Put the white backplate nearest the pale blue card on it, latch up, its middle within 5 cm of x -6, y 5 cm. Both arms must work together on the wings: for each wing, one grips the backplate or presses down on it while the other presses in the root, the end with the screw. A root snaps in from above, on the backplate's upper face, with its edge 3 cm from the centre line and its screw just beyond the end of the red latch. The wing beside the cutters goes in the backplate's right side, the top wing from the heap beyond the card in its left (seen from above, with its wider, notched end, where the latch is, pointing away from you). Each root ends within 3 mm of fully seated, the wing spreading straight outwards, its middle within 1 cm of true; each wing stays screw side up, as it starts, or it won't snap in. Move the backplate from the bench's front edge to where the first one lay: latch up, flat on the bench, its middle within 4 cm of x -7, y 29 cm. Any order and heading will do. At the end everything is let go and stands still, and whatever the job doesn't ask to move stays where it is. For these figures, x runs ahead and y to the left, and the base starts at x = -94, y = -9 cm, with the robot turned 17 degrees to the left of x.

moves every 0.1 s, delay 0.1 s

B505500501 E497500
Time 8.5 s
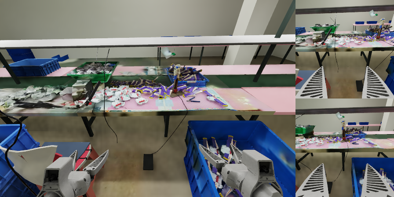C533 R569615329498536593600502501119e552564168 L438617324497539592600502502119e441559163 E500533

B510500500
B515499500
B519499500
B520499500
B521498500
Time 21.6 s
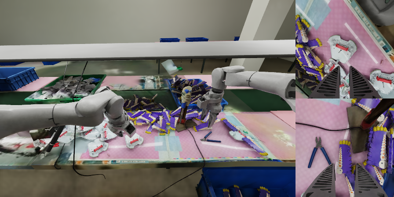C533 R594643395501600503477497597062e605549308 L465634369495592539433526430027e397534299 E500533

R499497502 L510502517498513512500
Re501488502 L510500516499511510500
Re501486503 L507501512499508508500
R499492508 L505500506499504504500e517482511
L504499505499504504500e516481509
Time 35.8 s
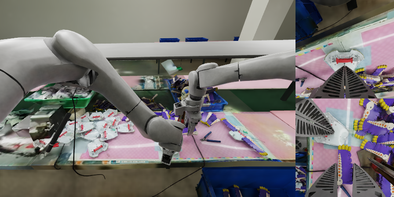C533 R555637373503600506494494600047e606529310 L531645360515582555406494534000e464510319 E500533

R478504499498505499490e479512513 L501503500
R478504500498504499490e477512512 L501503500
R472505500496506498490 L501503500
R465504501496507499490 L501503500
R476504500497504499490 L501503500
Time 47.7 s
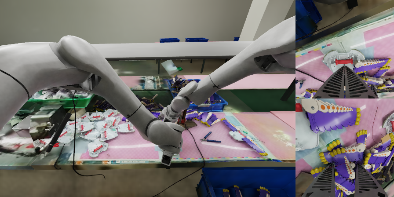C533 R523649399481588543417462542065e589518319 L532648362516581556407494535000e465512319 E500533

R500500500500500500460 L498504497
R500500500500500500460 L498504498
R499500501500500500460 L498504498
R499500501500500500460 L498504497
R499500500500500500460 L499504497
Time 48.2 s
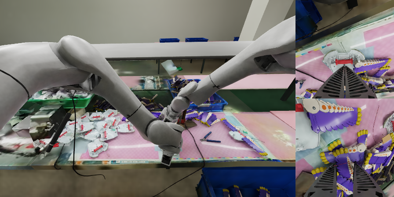C533 R523649399481588543417462542052e589518319 L532648362516581556407494535000e465512319 E500533

R498497501501498500490 L499504498
R496495502501497500490 L498504497
R493491501502494500490 L498504497
R491487502503492500490 L499504497
R492483500504491500490 L499504497
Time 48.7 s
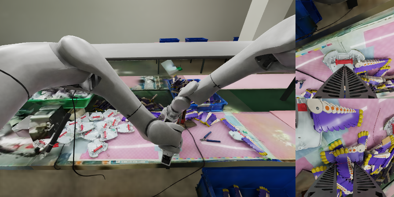C533 R523648399480588543415463537051e590517318 L532648362516581556407494535000e465512319 E500533

R494482498504491500490 L499504497
R500481495504491500460 L499504497
R502479492504491501460 L499504497
R503487495502495500460 L499504497
R503494500 L499504497
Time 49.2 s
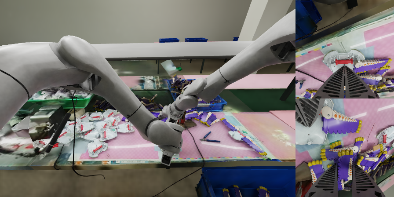C533 R521640396473585545410461520045e593510316 L532648362516581556406494535000e465512319 E500533

R502498501 L499504497
R502499501 L499504497
R502499502 L499504497
R502499502 L499504497
R502500501 L499504497
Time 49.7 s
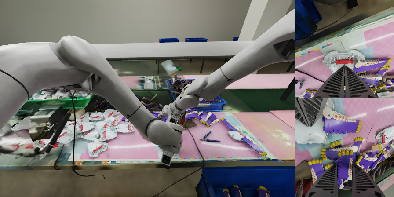C533 R521639395472585545410461520045e593509315 L532648362516581556406494535000e465512319 E500533

R502500501 L499504497
L499504497
L499504497
L499504497
L499504497
R503498498501496499490 L499504497
R505496496501491499490 L499504497
R503495495501491500490 L499504497
R503494498501493500490 L499504497
R504493495501489499490 L499504497
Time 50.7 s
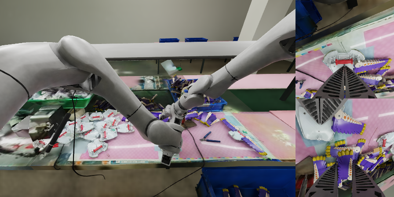C533 R524638394470585543408462510045e595507313 L532648362516581556406494535000e465512319 E500533

R507492493502485498490e514497492 L499504497
R510492492503483497490e517499490 L499504497
R512494490503484498490 L499504497
R517497486504484497490 L499504497
R518498484505484496490 L499504497
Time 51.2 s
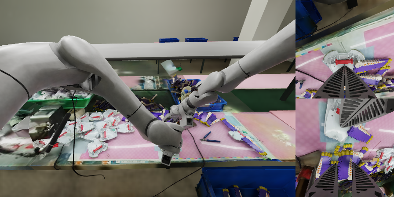C533 R530636389463585538407468481045e601505309 L532648362516581556406494535000e465512319 E500533

R517500483505484496490e521502485 L499504497
R517500484505484496490e525507483 L499504497
R520502481504485496490 L499504497
R520502480505485496490 L499504497
R518500483505484496490e522506481 L499504497
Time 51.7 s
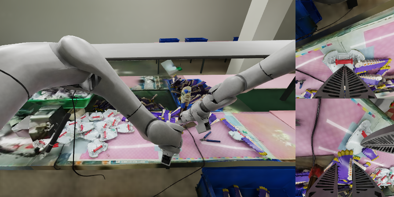C533 R542637380461586534415481451045e610504302 L532648362516581556406494535000e465512319 E500533

R516499484506484496490e524511479 L499504497
R520502481505485496490 L499504497
R518502480504484496490 L499504497
R514500483505484497490e518508480 L499504497
R512500481505484497490e520513477 L499504497
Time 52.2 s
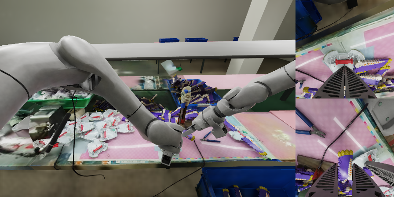C533 R553639370460587530433495426045e619505293 L532648362516581556406494535000e465512319 E500533

R510504476503484498490 L499504497
R507504474502483498490 L499504497
R500503477501484499490e511512485 L499504497
R496503481501487500490e512517485 L499504497
R498505485500493501490 L499504497
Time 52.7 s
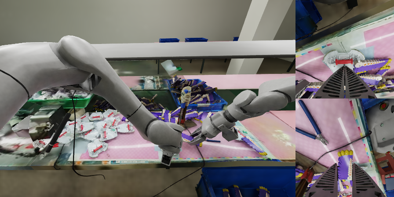C533 R559641359458588522458503409045e626509285 L532648362516581556406494535000e465512319 E500533

R494507486499495501490 L499504497
R491506489500495501490e505515494 L499504497
R491507489499495501490e507520492 L499504497
R493508491 L499504497
R493507494 L499504497
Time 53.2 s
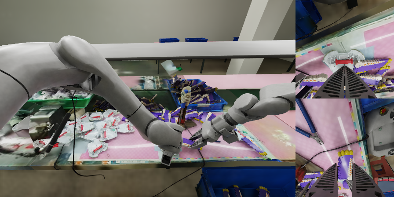C533 R557643355456588519467503406045e629515281 L532648362516581556406494535000e465512319 E500533

R493506497 L499504497
R493505497e504519495 L499504497
R493505497e505523492 L499504497
R495509492 L499504497
R495507493 L499504497
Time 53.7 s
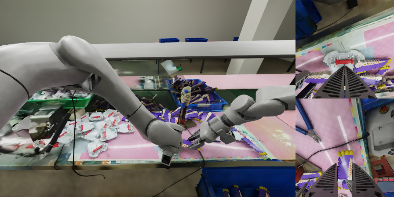C533 R555645355456588519467503406045e630521280 L532648362516581556406494535000e465512319 E500533

R496503496 L499504497
R497501498e501507497 L499504497
R498501498e501507497 L499504497
R499503495 L499504497
R498502496 L499504497
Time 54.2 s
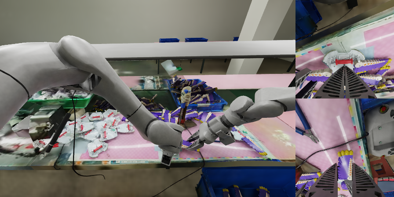C533 R554646354456588519466503406045e630523279 L532648362516581556406494535000e465512319 E500533

R497500498 L499504497
R497500498 L499504497
L499504497
L499504497
L499504497
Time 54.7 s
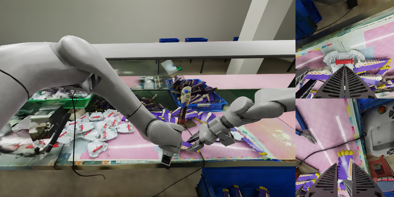C533 R554646353455588518467502406045e630523279 L532648362516581556406494535000e465512319 E500533

L499504497
L499504497
R499502500 L499504497
R498504499 L499504497
R497506499501500500490 L499504497
R497506500e501509498 L499504497
R498506501e501509499 L499504497
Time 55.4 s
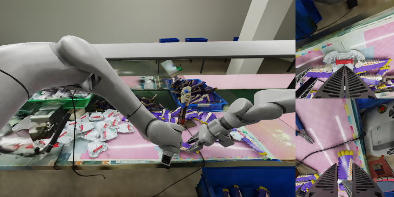C533 R552647353455587518467503406045e630524280 L532648362516581556406494535000e465512319 E500533

R502509499 L499504497
R502506500 L499504497
R502506500 L499504497
R502507501 L499504497
R502506500 L499504497
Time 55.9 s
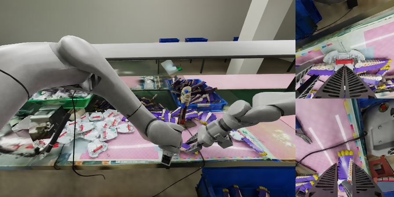C533 R552649353455587519466503406045e630526279 L532648362516581556406494535000e465512319 E500533

R503506500 L499504497
R503506500 L499504497
R503506500 L499504497
R503504500 L499504497
R503503500 L498504497
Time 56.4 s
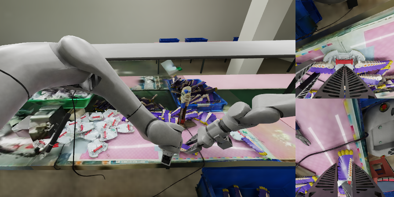C533 R552651353454587519466503406045e630527280 L532648362516581556407494535000e465512319 E500533

R503503500 L498504497
R503503500 L499504497
R503503500 L499504497
R503503500 L498504497
R503503500 L498504497
R503503500 L499504497
R503503500500500499514 L499504497
R503503501500500499514 L498504497
R503503500500500499513 L498504497
R502502501 L499504497
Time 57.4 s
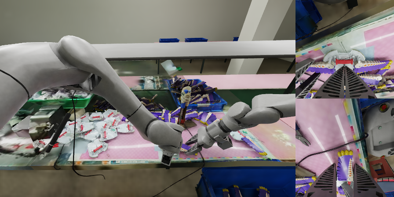C533 R552651353455587518467503406055e630527280 L532648362516581556407494535000e465512319 E500533

R501501501 L499504497
L499504497
L499504497
R503494500 L497497498
R506487498 L495491499499499500500
R507482499 L492489501499497500500
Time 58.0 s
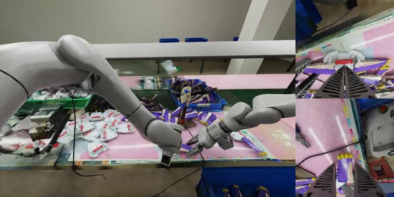C533 R554651352455588518467502406056e630527278 L531648361516582556407494535000e465511319 E500533

R506480502 L490489502500496500500
R510474500 L482487502499494499500
R513467498501500501500e507507469 L475484503499492499500
R510469502e505510472 L477485504499493499500
R510469501 L476487503499492499500
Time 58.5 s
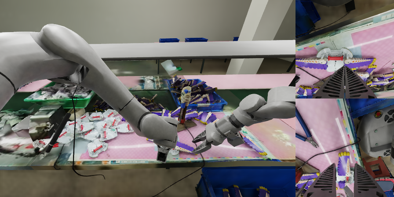C533 R560640349455588517467502406056e633527268 L523642361511582556404495528000e459506319 E500533

R513466499 L469488503499490499500
R514460503 L466488502498490498500
R507469508503501502500 L476493502498493499500
R502480513504501502500 L475494503499492499500
R500494505 L468495502499490499500
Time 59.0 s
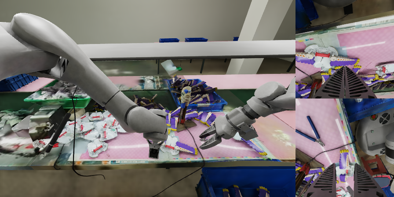C533 R565628347455588517467501406056e634532258 L510637362505583555401497515000e449502318 E500533

R499497501 L462494502498489499500
R498497501 L477495502499493499500
R498497501 L476497503499492499500e490492497
R499498500 L468499503498490499500e487492496
L464496504499489499500
